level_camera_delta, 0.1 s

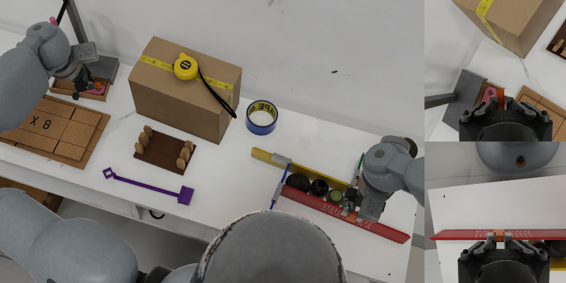R 350 1215 403, 0 100 1, -91 0 41, 14. L -321 1173 755, 12 94 31, 20 28 -94, 14. Camera 1300, 0 90 44, 100 0 0

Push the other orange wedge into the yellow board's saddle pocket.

R500500500500500500486 L530494483500519506493
